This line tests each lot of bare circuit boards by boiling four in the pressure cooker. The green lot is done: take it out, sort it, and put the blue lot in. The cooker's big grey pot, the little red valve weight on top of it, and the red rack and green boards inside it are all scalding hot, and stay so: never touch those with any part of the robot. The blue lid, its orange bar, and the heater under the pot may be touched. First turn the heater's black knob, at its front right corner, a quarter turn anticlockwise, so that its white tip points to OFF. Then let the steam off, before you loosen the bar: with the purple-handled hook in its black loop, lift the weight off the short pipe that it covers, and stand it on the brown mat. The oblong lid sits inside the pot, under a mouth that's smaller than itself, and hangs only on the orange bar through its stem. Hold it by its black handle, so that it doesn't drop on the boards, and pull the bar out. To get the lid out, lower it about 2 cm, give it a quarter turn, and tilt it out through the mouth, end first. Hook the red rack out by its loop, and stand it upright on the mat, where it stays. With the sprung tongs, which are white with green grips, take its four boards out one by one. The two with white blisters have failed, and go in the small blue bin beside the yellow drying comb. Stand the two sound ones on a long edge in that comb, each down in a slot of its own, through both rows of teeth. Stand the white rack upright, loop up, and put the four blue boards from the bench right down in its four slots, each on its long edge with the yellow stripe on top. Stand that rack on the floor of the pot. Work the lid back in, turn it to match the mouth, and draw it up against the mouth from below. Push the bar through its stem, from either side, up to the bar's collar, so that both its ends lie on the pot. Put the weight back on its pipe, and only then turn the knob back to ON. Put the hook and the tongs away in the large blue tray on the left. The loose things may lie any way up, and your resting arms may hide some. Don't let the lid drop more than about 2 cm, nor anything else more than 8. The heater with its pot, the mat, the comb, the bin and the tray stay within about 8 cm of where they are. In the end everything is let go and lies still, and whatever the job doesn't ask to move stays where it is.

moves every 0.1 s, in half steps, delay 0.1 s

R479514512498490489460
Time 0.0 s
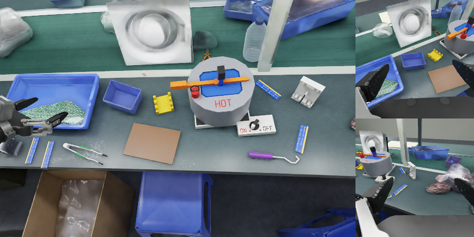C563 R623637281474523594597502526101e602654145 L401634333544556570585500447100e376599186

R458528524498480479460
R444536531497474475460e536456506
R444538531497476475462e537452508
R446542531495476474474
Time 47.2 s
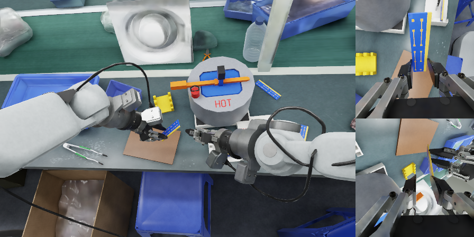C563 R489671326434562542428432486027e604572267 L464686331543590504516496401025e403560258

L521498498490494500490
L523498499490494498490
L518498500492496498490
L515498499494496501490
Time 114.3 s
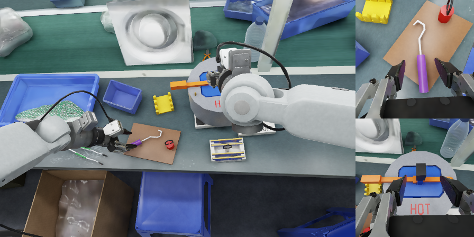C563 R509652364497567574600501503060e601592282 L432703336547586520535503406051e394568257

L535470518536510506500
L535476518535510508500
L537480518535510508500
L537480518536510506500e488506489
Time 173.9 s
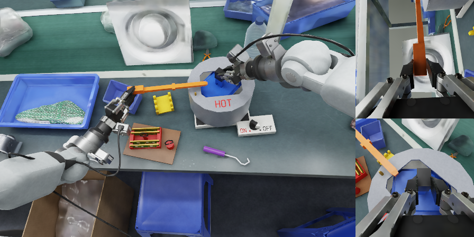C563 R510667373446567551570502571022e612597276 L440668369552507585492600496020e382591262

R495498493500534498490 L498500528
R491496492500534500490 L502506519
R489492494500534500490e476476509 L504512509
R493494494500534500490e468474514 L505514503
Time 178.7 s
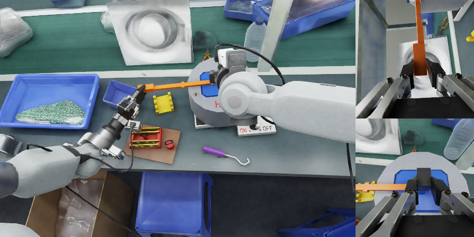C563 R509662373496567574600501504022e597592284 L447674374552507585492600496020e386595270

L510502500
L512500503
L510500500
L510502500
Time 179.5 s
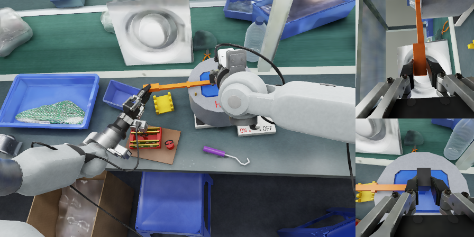C563 R509662373496567574600501504022e597592284 L452674374552508585492600496020e387595272

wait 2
L508500502
L518500504
L542500503
L559500502
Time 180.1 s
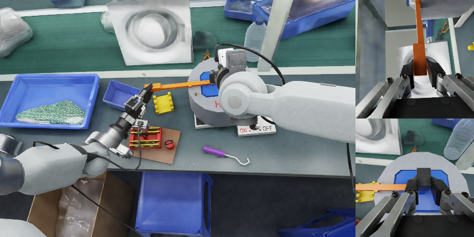C563 R509661373496567574600501504022e597592284 L454674374552508585492600496020e388595274

L567498502
L561500501
L541500499
L535500499
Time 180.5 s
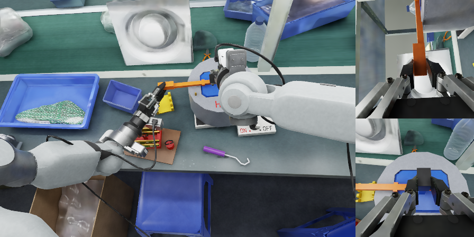C563 R509661373496567574600501504022e597592284 L465674375552508585492600496020e393596278

L533500501
L533500499
L525500499
L521500498
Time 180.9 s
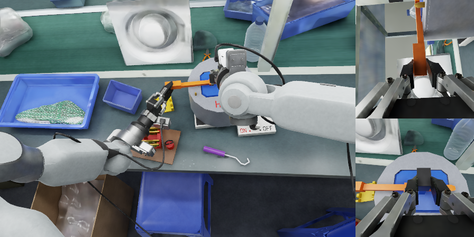C563 R509661373496567574600501504022e597592284 L470674375552508585492600496020e395597281

L518500500
L516502499
L511500498
L511500498
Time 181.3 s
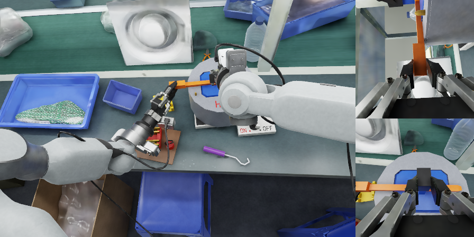C563 R509661373496567574600501504022e597592284 L474674376552508585492600496020e396597283

L515500499
L512500501
L506500499
hold
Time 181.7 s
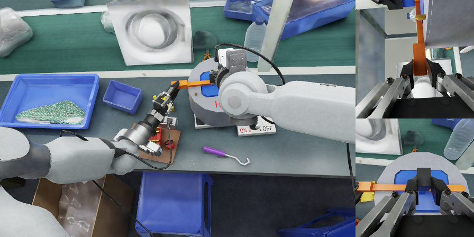C563 R509661373496567574600501504022e597592284 L476674376552508585492600496020e397597283

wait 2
R500504500 L502500498500502500525
R500508500 L502500498500502500525
R500508500500500500524 L500500500500500500521
R500508500500498500524 L498500502500500502507
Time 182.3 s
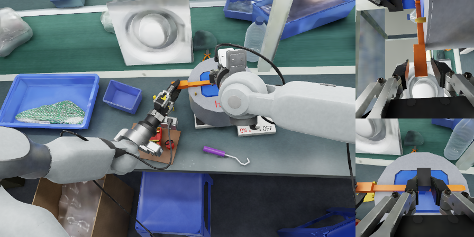C563 R509661373496566575600501504023e597592284 L476674375553508585492600496039e397597283

R500510498498498500521
R506526491495500497506
R504526489495500497500
R504528489495500497500
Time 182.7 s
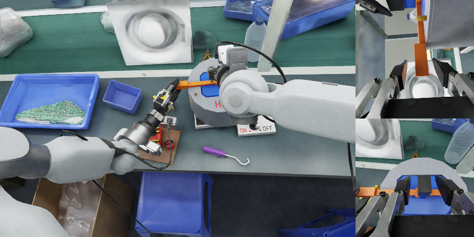C563 R508659374495565576600503504045e598592284 L476674376553508585491600496043e397597283

R504524491
R502516492 L490500481
R501508496 L477500462
R500488480 L473504453496500499500
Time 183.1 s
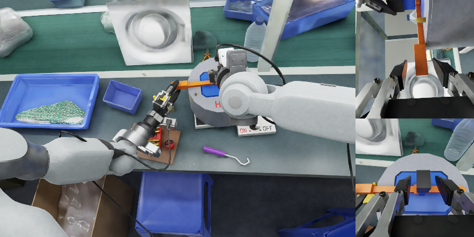C563 R509661374496566575600502504045e597592284 L476674374553508584491599496043e397597283

R502468462 L477506452492500500500
R501450457e524494483 L496512454477504501516
R501446459e526498483 L510518455465508501516
R498470473 L518512463463510500512
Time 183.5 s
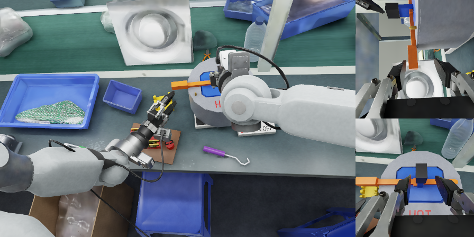C563 R510656367497567575600501504045e600590282 L473678364555519581490598484052e393591276

R498486491 L519514467463510502500
R502494500 L523512470464510505500
R502494500 L523512470465510503500
R502494500 L523514470465510503500
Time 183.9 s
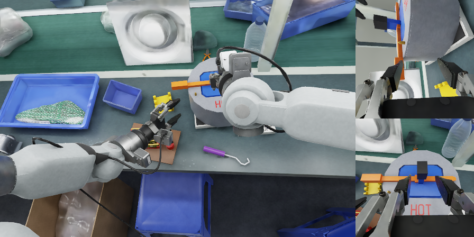C563 R509654364496567574600501505045e601591281 L477683357560542568486590458059e394580270

R502494502e505514503 L520516472465508503500
Re505516503 L522514474465508503500
L522514476464510505500
L523512476467510503500
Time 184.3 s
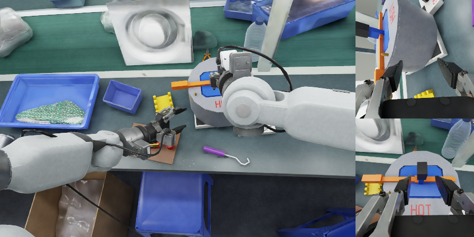C563 R509653364496566575600501505045e602592282 L482688349563560550481574435059e399573269

L523512478467510503500
L522516476465510503500
L523516478465510503500
L522518476465510503500
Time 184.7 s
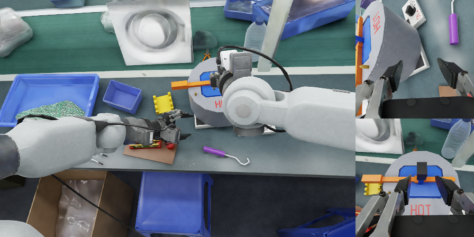C563 R509653364496566575600501504045e602592282 L486692344564570530475556421059e405569271

L523518476465510503500
L523518478464508505500
L523520476464508505500e515528536
L523516478467510501500e505536536
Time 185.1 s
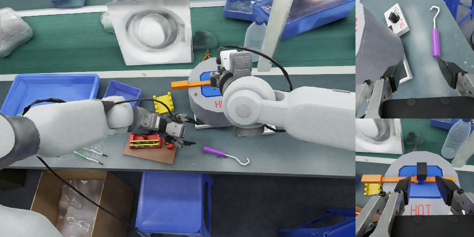C563 R509653364496566575600501504045e602592282 L490697337564577505468532411059e413569277

Re503510503 L519514486471506500500
Re503512503 L516512491479504502500
L511506496489504502500
L509506496490502500500e497520512
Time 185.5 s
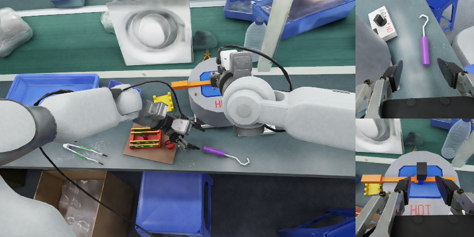C563 R509653364496566575600501504045e602594282 L494700331562577484462512408059e415575284

L508506493488502499500e495522513
L509506494488502499500
L509504498490502500500
L509504496492502500500
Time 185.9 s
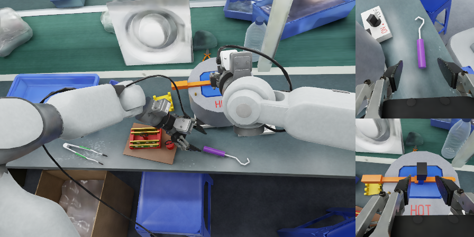C563 R509653364496566575600501504045e602594282 L495701329561576476460504408059e416578287

L507506495492502500500
L508504493490502500500
L506502499494500501500
L503502503
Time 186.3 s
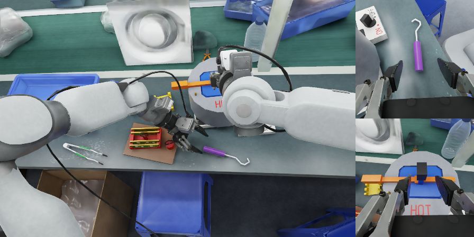C563 R509653364496566575600501504045e602594282 L496702328560574471458498409059e418580289

hold
hold
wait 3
L517514497500500500477
L530530492500500500477
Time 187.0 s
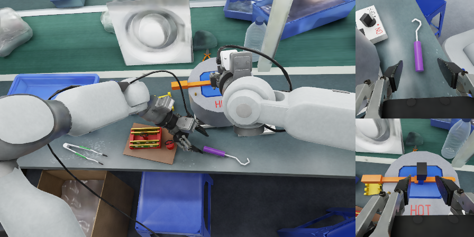C563 R509653364496566575600501504045e602594282 L497703328560574471459498409056e418581290

L538540484500500500483
L537542481498500500495
L533538480
L528536485
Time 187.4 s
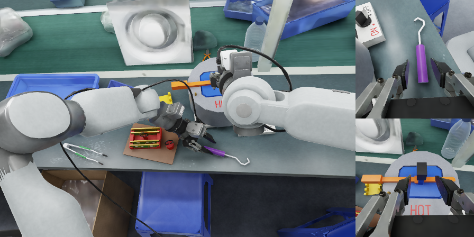C563 R509653364496566575600501504045e602594282 L504710326561574471459498409037e422584293

L518524492
L509516494
L504506499502500500463
L500502498502500500463
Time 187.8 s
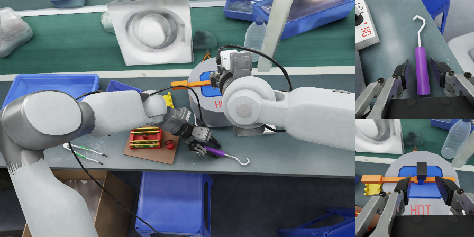C563 R509653364496566575600501504045e602594282 L508714325561574471459498409031e425587296

L499500496500502500474
L498500498500502500483
L498500498500500500483
L500500498500500500483
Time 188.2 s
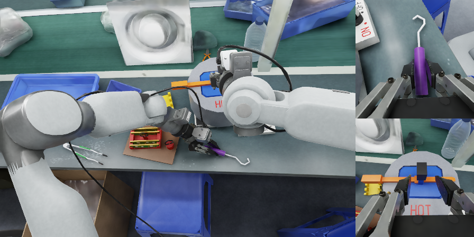C563 R509653364496566575600501504045e602594282 L508715325561574471459498409018e425586295

L500456502506504499490
L499410506512508501490
L501406515525512499490
L503428515533516499490
